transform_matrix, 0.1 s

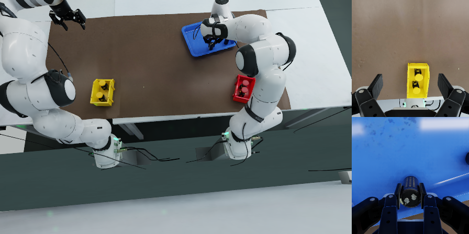R 601 -308 42, 0 0 -100, -8 -100 0, 31. L 514 450 340, -4 -4 -100, -4 -100 4, 87. Camera -243 -16 1138, 30 -2 -95, -6 -100 0
right matrix: 0.997 -0.080 0.001 0.601 -0.080 -0.997 -0.005 -0.308 0.001 0.004 -1.000 0.042; gripper: 0.031
left matrix: 0.998 -0.040 -0.044 0.514 -0.042 -0.998 -0.040 0.450 -0.043 0.042 -0.998 0.340; gripper: 0.087

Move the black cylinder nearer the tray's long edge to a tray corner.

right matrix: 0.997 -0.080 0.001 0.600 -0.080 -0.997 0.003 -0.305 0.001 -0.003 -1.000 0.062; gripper: 0.000
